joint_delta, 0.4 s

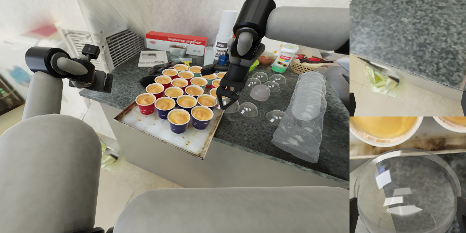R joints -79 46 -62 -112 39 89 -47, 450 -137 143, 0 1 -100, 84 -54 0, 80. L joints -10 37 24 -133 57 89 19, 546 342 151, 73 12 -67, -2 -98 -20, 89. Torso joints 557. Base. Camera 63 58 446, 71 -2 -70, -2 -100 1

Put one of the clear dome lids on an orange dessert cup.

R459385475616797502782498 B500500500
